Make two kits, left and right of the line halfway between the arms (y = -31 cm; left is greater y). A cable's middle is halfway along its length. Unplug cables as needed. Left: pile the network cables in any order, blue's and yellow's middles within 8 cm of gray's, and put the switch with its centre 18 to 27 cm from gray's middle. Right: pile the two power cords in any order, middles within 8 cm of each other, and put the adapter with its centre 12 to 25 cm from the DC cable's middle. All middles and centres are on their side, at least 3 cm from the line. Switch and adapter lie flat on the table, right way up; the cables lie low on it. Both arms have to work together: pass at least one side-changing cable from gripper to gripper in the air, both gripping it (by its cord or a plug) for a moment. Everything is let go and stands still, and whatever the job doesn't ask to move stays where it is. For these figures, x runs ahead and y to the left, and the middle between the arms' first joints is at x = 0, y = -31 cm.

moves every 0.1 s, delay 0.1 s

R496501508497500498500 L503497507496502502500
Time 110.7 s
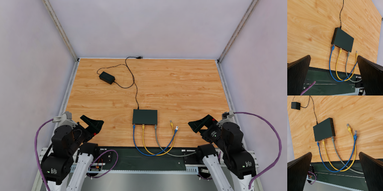C559 R568687321472553580572567481088 L446682319518547586572434521087

R493501515494500496500 L506493513492504503500
R486502527490500492490 L511489523486508506492
R486499539490505490490 L516483529484512508492
R487494548494512489486 L521484532485514509488
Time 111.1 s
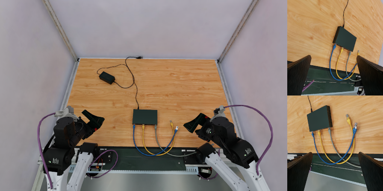C559 R563691322468565569579559481082 L448681324520558579575439526083

R481489548499510490492 L515486535487508509494
R480485538504506493495 L507489529492503507500
R475487533506504494494 L511491528493506507494
R473490532507504493494 L516494528493509507494
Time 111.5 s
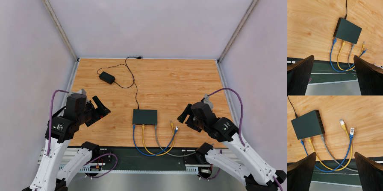C559 R557696332482578560586542471071 L453680334523574564581450529074

R474489528508503494495 L516494526494509507500
R470491526509503494494 L519502529492510508494
R469496525509503493494 L520505529492510508494
R471494522510503494500 L519502527494510507500
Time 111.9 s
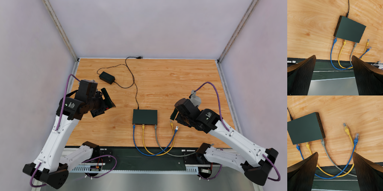C559 R548700337490581558591531473062 L459682343522583551587459529065

R469494521511502495494 L520504528494510507494
R469495519511502495495 L521509527494510508495
R468496517511502495500 L522511526493511508500
R467498515512501495495 L523517525492511508494
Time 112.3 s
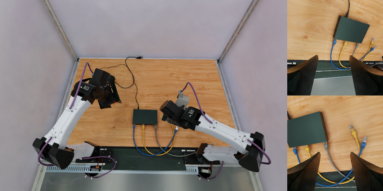C559 R539705340497580560595521477055 L466686352521590539592468525059

R467499513513501495495 L523519523493510508494
R468499511513500495500 L523520521493510508500
R466499509514500496495 L524522519493511508495
R467500508514500496500 L523524519493511508495
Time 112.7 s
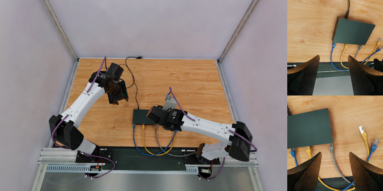C559 R529711339502578563598512482050 L474695359517595526595478520052

R467500506515500496500 L521526517493510508500
R467501504515499497500 L521528514493510508495
R467502502515498497500 L520530512493510508495
R468502501515498498500 L520530510494510508500
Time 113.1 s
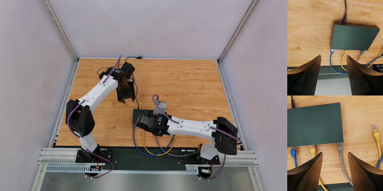C559 R520717337504573568599505488047 L482706364512598515598486513046

R470501501515498498492 L518530508494510508495
R472498501515499499492 L516527507495509507500
R476496502514499500495 L513522506496508506500
R479493503513500501500 L510517505497507505500
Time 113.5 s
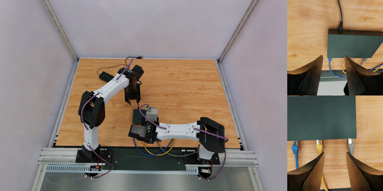C559 R512723334505567574600499494039 L488717367506600505600493507040

R484490505511500502500 L506510504498506504500
R486488505510500502500 L505506503499505504500
R487488505510500502500 L504505502499505504500
R487488505509500502500 L505505502499505504500
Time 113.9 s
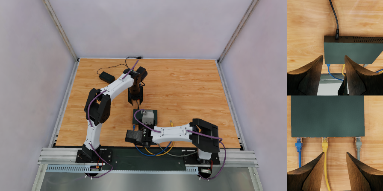C559 R509725333504564577600498496039 L491723368504600502600496504040

R487489505509500501500 L504505501498505504500
R488489505509500501500 L502505500498505504500
R488488505509500502500 L501504499498504504500
R489489504508500502500 L500503497498504504500
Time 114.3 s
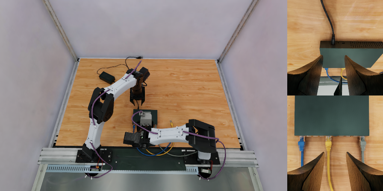C559 R506727332504562578600497497039 L494726370503600501600497501040

R490487505508501502500 L499501497498504504500
R491486506507501502500 L498499497498504503500
R493486506507501502500 L497497497499503503500
R495485506507501502500 L496496496499503503500
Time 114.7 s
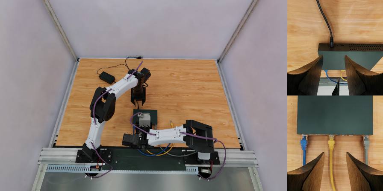C559 R505728332504561579600497498039 L494727370502600501600498500040

R496485506507501502500 L496496496499503503500
R496485506507501502500 L496496496499503503500
R496486506506501501500 L496496496499503503500
R496486506506501501500 L496496496499503503500
R496486506506501501500 L496496496499503503500
R496486506506501501500 L497496497499502503500
R496486506506501501500 L498497498
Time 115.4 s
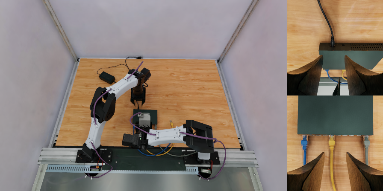C559 R505727332503561579600497498039 L494727370501600500600499499040

R497487505506500501500 L498499498
R500492503504500500500 L498501498
R502496501 L498501498
R502497501 L499501498
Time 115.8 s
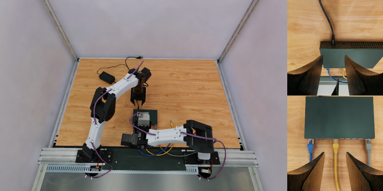C559 R503725333502557582600500497039 L494726370500600500600500498040

R502498500 L499501499
R502498500
R502498500
R502498500
R502498500
R502498500
R502498500
R502498500
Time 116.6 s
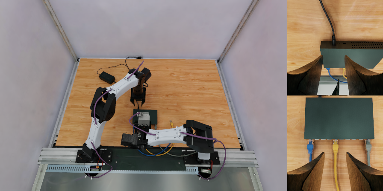C559 R503724333503557582600500497039 L494726369500600500600500498040

R501499500
R501499500
hold
R500507504 L500510501500501500500
R500516508 L500520503
R500524511500501500500 L500528504500502500500
R501531512 L499534505
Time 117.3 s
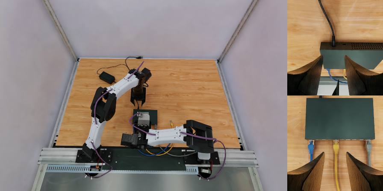C559 R502725333502557582600501497039 L494728370500600500600500497040

R504532510500501497500 L499531503500502500495
R504527507 L499525503501501499495
R504522504 L499520503501500499494
R504520504 L499517503
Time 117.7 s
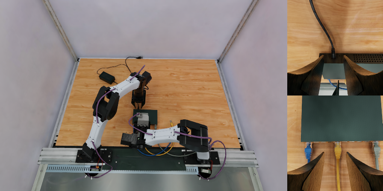C559 R502732335503556582600500496039 L494736370499600499600501495035

R506517503 L499514502
R506514503 L497512501
R507510503 L497509500
R507509503 L497507500
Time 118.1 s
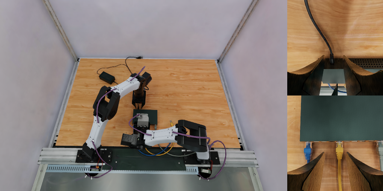C559 R501734335503556583600501496039 L494738371500600500600500495033

R507509503499499497461 L496507499500499500468
R508509503499499497461 L496507499499499500468
R507509503499500497475 L496507499499499500480
R506509503499500498489 L498506498499499499493
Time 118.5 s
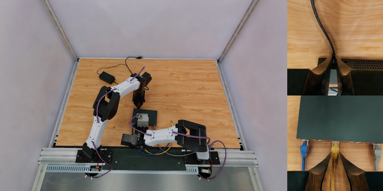C559 R501734336503556583600501496012 L494738371499600500600501495008

R506509503499500498489 L498506498499499499493
R506509503499500498489 L498506498499499499493
R506510501 L499506504502499498493
R506511499498499498490 L501506511505498497493
R505512497497499498490 L502505516507498497493
R505513496496499498490 L504504522509498497493
R505514494495498498490 L506503528512498496493
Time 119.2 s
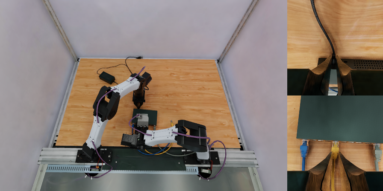C559 R501734336503556583600501497012 L494738371499600501600501495008

R504514493494498498490 L507503534515497495493
R504516491493498498490 L509501541518497494493
R504516489492497498490 L510500547520497494493
R503517488491497498490 L511499553523496493493
R503518486490497498490 L513497559526496492493
R504518487490497498490 L513497559526496492493
R504519486490497497490 L513496563527495492493
R504520484489497497490 L513495566529494492493
R504520483489496497490 L513493568530494492493
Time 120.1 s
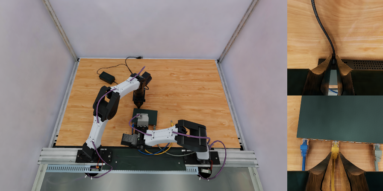C559 R501734336503556583600501496012 L495738372500600502600500494008

R504520483489496497490 L513493569530494492493
R504521482488496497490 L514493570531494492493
R503521482488496497490 L513493560526494492493
R503521481488496497490 L508492538516495495493
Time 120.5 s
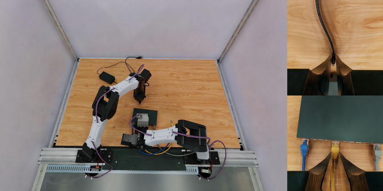C559 R501734336503556583600501496012 L496738384504598520600497496008

R503521481488496497490 L505492527511496496493
R503522480487496497490 L504493521509497497493
R503522480487496497490 L503493518507497497493
R503522480487496497490 L502494515506497497493
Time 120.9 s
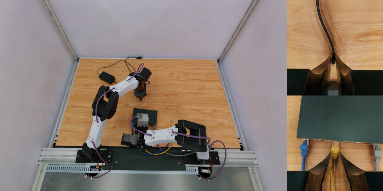C559 R501734336503556583600501496012 L498737389506596528600495496008

R503522481488496497490 L501494513505497497493
R503521481488496497490 L501494513505497497493
R503521481488496497490 L501494512505497498493
R503521481488496497490 L500494512505497498493
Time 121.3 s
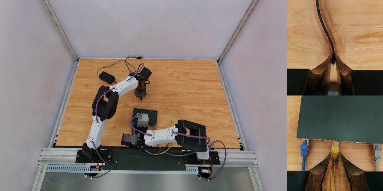C559 R501734336503556583600501496012 L498737390506595529600495496008

R503521481488496497490 L500494511504497498493
R503521481488496497490 L501494511504497498493
R503521481488496497490 L501494511504497498493
R503521481488496497490 L501494511504497498493
R503521481488496497490 L501494511504497498493
R503521481488496497490 L501494511504497498493
R503521482488496497490 L501495510504497498493
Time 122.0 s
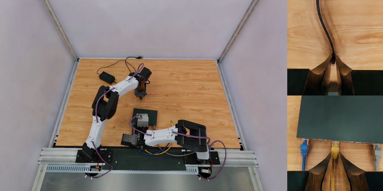C559 R501734336502556583600501497012 L498737391506595530600495497008

R503521481488496497490 L501495509503498498493
R503521481488496497490 L501497506502498498493
R503521482488496497490 L501497503
R503521482488496497490 L502498502
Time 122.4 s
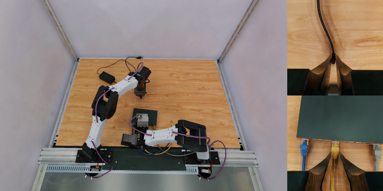C559 R501734336502556583600501497012 L498736393506595532600494498008

R503521482488496497490 L502498502
R503521482488496497490 L501498501
R503521482488496498490 L501498501
R503521482488496498490 L501498501
R503521482488497498490 L501498501
R503521482487497498490 L501498501
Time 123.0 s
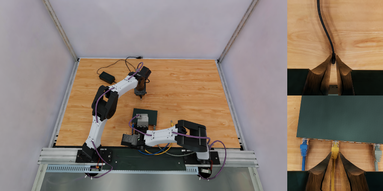C559 R501734336502555583600500497012 L498736393506594532600494498008

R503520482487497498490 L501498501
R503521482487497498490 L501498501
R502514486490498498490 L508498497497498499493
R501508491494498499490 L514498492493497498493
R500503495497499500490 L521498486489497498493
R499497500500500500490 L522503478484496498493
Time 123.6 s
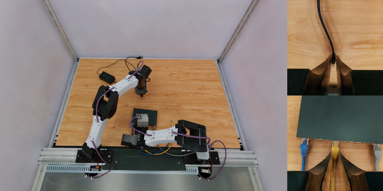C559 R501734336502555583600500497012 L500734395507594533600492502008

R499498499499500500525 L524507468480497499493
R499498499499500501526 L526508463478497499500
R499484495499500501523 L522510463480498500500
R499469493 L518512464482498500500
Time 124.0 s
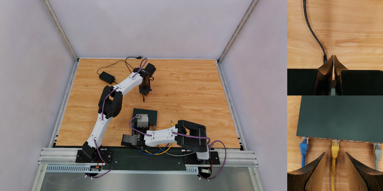C559 R501734335502556583600500498036 L507734393508597524599490507000

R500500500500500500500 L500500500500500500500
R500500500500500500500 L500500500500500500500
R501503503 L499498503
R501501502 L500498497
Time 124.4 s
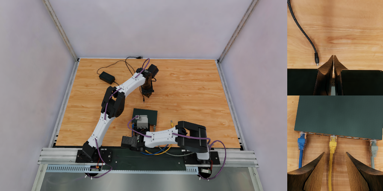C559 R502734333503556583600496499037 L511736391509598519599489509000

R501500503 L499498496
R501500503 L499498496
R501486499 L496490494
R501472496 L493483492
R511459495495500503500 L486474487
R518446496491499507500 L480465481498502500500
R530451503486498511500 L472465473496502498500
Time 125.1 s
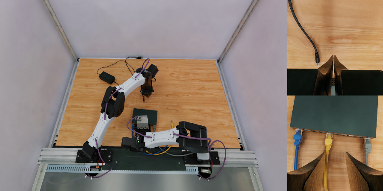C559 R504731331503558581600493501037 L510735390509598519599489509000

R542468509483497510500 L469470469495503496500
R542490511484497504500 L474481470494504496500
R535500509482495504500 L478490470494505495500
R528500507481492507500 L481495470494506494500
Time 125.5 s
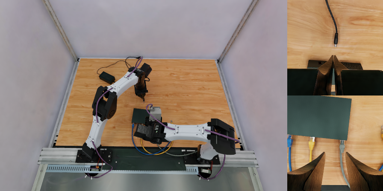C559 R518720334499570572600501500037 L500728384509598516599489512000

R524498506483493508500 L483497470494507494500
R525494510483493511494 L480493469494507492500
R522495510481491512494 L478491468494507491500
R514499506485491510495 L484492472495506492500
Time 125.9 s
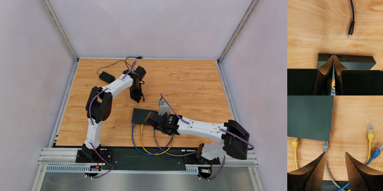C559 R529721337495582557600506501033 L493729376512599509599487511000

R507501510485491510491 L483492471495506492500
R495502509485489511491 L485494472495506492500
R493502511486490511494 L485496470494507493500
R491502515487492511486 L485494472494506493500
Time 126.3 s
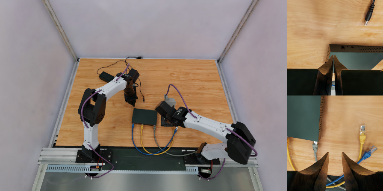C559 R535724339489590541599511503023 L486729369516599505598484510000

R483497516490492512486 L489494476496506493500
R479493519492493512491 L490495475495506493500
R480491521495494512500 L492495477496506494500
R483490517497495511500 L495495482496505495500
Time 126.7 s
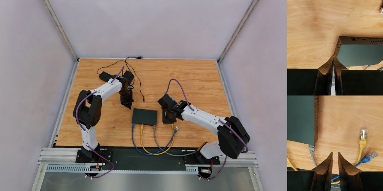C559 R535728341484595526599516504008 L481729365519598501598481510000

R486490515499496510491 L496495482497505495500
R486489516499497509491 L496495482497505495500
R486489518499497509500 L495495480496505495500
R487490519499498508500 L495495481496505495500
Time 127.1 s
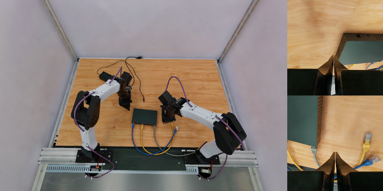C559 R534729342479596519598520506000 L479729363520598499598480509000

R489491517499498508500 L495495482496504495500
R490490515500498507500 L497496482496504496500
R491489513501498506500 L499495485497504496500
R491487512502499506500 L501495486497504496500
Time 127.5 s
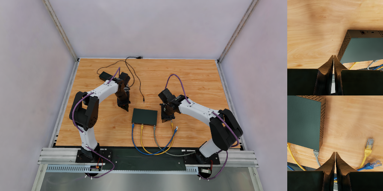C559 R533730344477596515597522506000 L477729361521598498597479509000

R492487511503499505500 L502495486497504496500
R493488510503500505500 L501495486497504496500
R494488511503500505500 L501495486498504497500
R494488511503500505500 L501495487498504497500
R494488511503500505500 L501495487498504497500
R494488511503500505500 L501495487498504497500
R494488511503500505500 L501495487497504497500
